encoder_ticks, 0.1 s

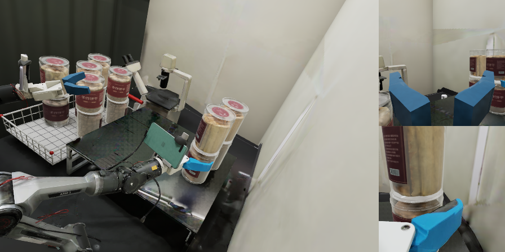R joints -27 54 -35 -23 -19 161, 373 -424 332, 95 -31 -2, -31 -95 0, 120. L joints -37 54 -39 -1 -26 140, 311 34 422, 74 -60 31, -63 -78 0, 120. Camera -252 -529 800, 84 21 -51, 39 -87 29
1744,2666,1650,1785,1833,3882,120,1628,2657,1600,2039,1748,3642,120

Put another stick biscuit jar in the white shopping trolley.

1744,2731,1604,1773,1814,3888,120,1628,2657,1600,2039,1748,3642,120
